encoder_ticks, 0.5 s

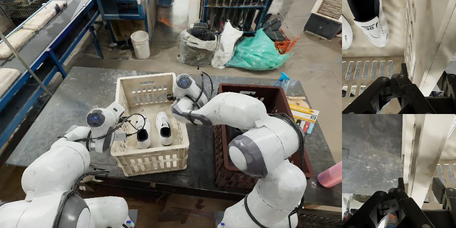R joints 9 13 17 -115 -27 153 38, 639 -11 285, 49 6 -87, -13 99 0, 45. L joints 6 -28 -4 -163 9 169 -14, 476 329 283, 56 8 -83, -12 99 1, 41. Camera -113 -7 1112, 61 3 -79, 2 -100 -2
2151,2191,2240,743,1742,3789,2476,45,2119,1728,2004,193,2152,3972,1893,41

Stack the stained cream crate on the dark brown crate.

2151,2214,2237,755,1735,3801,2468,40,2142,1758,1988,185,2153,4022,1878,40
